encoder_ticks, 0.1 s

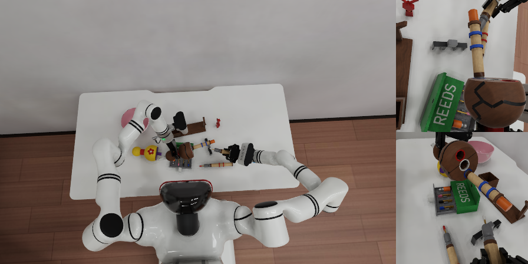R joints 13 67 -137 -88 -56 -31 86, 299 -186 112, 31 62 -72, 94 -31 14, 21. L joints -70 -100 120 47 -86 -93 39, 297 54 156, -31 -21 -93, -93 -15 34, 30. Camera 42 -31 1300, 30 -2 -95, -6 -100 0
2191,2805,484,1043,1416,1694,3021,21,1247,905,3411,2586,1075,993,2496,30

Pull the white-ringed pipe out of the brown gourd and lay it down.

2184,2866,503,1145,1448,1665,2999,0,1247,905,3411,2586,1075,993,2496,0
